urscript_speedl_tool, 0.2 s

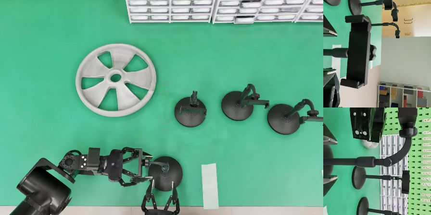R -5 868 87, 10 17 98, 100 0 -10, 49. L -45 811 130, 99 17 -1, -1 0 -100, 51. Camera 947, -1 93 36, 100 1 0

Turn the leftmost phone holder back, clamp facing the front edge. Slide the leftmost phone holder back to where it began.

speedl(in_tool([0.004, 0.000, 0.045, 0.01, 0.01, -0.01]), a=5) # right
rq_move(137) # right
speedl(in_tool([0.005, -0.004, 0.048, 0.00, 0.00, 0.00]), a=5) # left
rq_move(138) # left
